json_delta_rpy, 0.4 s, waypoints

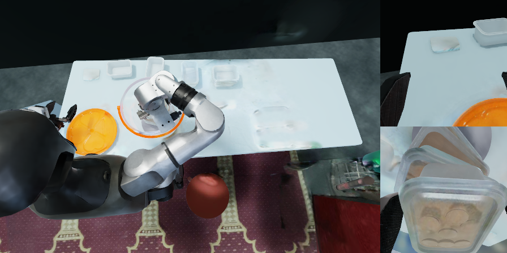R 216 -146 174, 16 7 -99, -46 89 -1, 81. L 295 211 111, 93 -25 -29, -25 -97 3, 82. Camera -17 -239 764, 27 -2 -96, -9 -100 0

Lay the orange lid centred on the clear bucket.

{"right": {"position": {"x": 19.0, "y": -11.8, "z": 50.0}, "rotation": {"roll": 5.0, "pitch": -6.9, "yaw": -1.4}, "grip": 1.00}, "left": {"position": {"x": 25.7, "y": -4.4, "z": -56.0}, "rotation": {"roll": -2.8, "pitch": 13.2, "yaw": -8.4}, "grip": 0.08}}
